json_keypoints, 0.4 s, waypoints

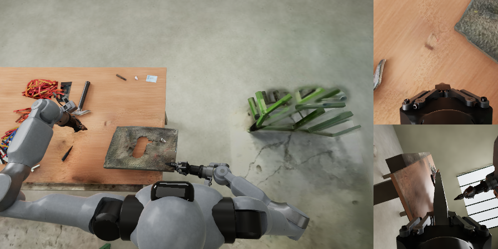R 239 86 65, 19 98 -6, 30 0 95, 23. L 422 530 109, 8 -11 -99, -79 -61 0, 0. Camera 28 -38 1190, 37 2 -93, 1 -100 -2
{"right": {"points": [216.8, -31.6, 71.8, 232.9, 86.1, 44.3, 245.9, 86.1, 85.1]}, "left": {"points": [411.8, 542.6, 228.3, 413.6, 523.4, 109.5, 429.4, 535.6, 109.4]}}

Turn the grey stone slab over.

{"right": {"points": [253.1, -29.9, 151.7, 269.3, 88.6, 137.3, 279.9, 87.5, 154.2]}, "left": {"points": [411.8, 542.7, 228.2, 413.6, 523.5, 109.4, 429.4, 535.7, 109.3]}}
